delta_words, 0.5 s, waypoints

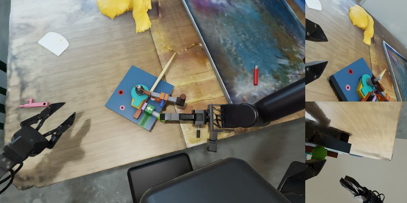R 42 643 150, -99 11 4, -12 -97 -21, 26. L -287 538 147, 38 49 79, 63 49 -61, 40. Camera 709, 0 95 32, 100 0 0

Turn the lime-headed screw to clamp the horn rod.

R right 1 up 1 away 1 tipnear 13 tipleft 8 close 26 L right 0 tipaway 0 open 1
